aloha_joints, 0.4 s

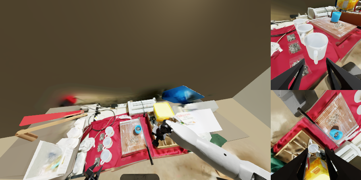R joints -15 -44 51 111 47 7 77, 393 -116 284, 2 17 -98, 55 82 15, 44. L joints -36 38 -16 -73 27 -37 14, 224 371 81, 83 -40 -39, -43 -90 0, 56. Torso joints -36. Base. Camera 154 59 1031, 74 0 -67, 0 -100 0
[-0.634, 0.656, -0.272, -1.275, 0.474, -0.651, 0.252, 0.62, -0.266, -0.764, 0.881, 1.929, 0.825, 0.124, 1.339, 0.49, -0.036, 0.000, 0.000, 0.000]

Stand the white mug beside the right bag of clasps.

[-0.844, 0.781, -0.162, -1.569, 0.495, -0.418, 0.152, 0.63, -0.266, -0.764, 0.881, 1.929, 0.825, 0.124, 1.339, 0.50, -0.036, 0.000, 0.000, 0.000]
